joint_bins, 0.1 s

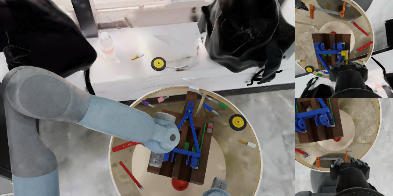R joints -149 -41 97 134 162 -2 74, 242 -132 120, -1 0 -100, -2 -100 0, 25. L joints -70 -72 110 -115 -7 4 46, 426 86 187, 26 5 -96, -16 99 1, 8. Camera 129 17 1232, 37 15 -92, 39 -92 0

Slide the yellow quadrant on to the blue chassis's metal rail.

128 128 128 128 128 128 128 61 130 129 125 129 130 129 131 0
